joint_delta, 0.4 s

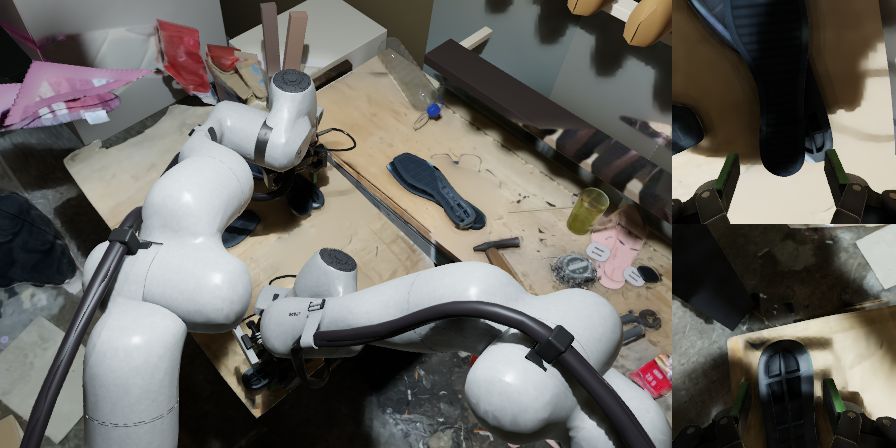R joints 21 38 31 -117 29 149 -105, 311 219 23, -37 39 -84, 77 63 -5, 63. L joints 1 47 -12 -79 14 124 -45, 728 209 79, 1 4 -100, 53 -85 -3, 72. Camera -4 43 1206, 49 5 -87, 10 -99 0

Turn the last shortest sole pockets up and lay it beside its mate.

R444448502478499447476499 L495541504521510504499501
